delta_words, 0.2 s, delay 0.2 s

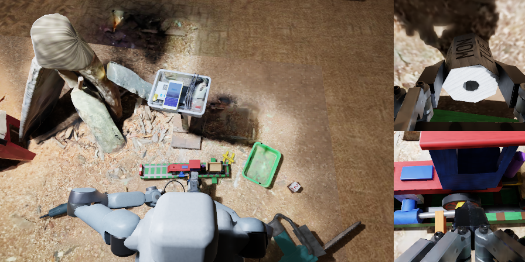R -16 1452 323, 0 75 66, 100 -1 2, 0. L -245 1542 209, -3 98 21, -98 2 -22, 51. Camera 1568, 0 92 40, 100 0 0

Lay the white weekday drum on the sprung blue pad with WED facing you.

R right 0 L up 26 away 4 tipnear 1 ccw 1 tipright 1 close 41
